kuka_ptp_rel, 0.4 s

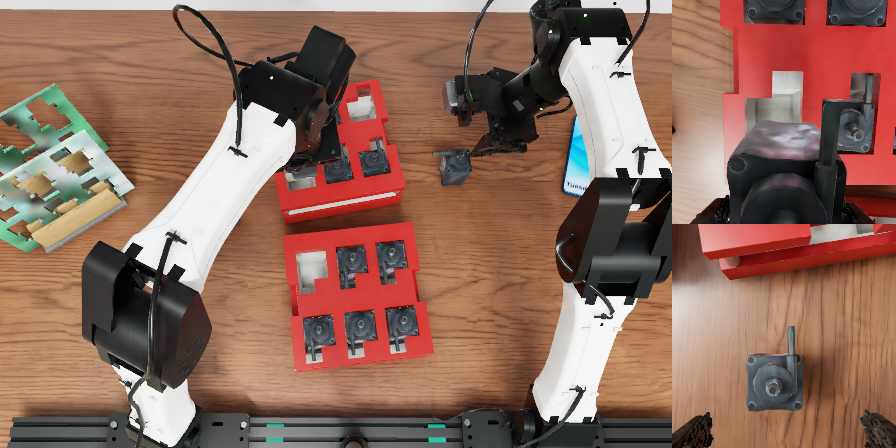R joints -1 129 119 -80 -27 -94, 434 -181 146, 0 44 -90, 100 5 2, 62. L joints -27 111 102 -68 -7 -36, 383 77 182, 26 2 -97, 16 -99 3, 41. Camera 31 31 903, 32 0 -95, -1 -100 0

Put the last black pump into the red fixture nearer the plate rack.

R: PTP_REL {A1 0.06, A2 0.58, A3 -1.96, A4 2.15, A5 0.01, A6 -0.20}
R: GRIP(62.9)
L: PTP_REL {A1 -0.29, A2 0.27, A3 -2.94, A4 2.95, A5 -0.51, A6 -0.37}
L: GRIP(0.0)
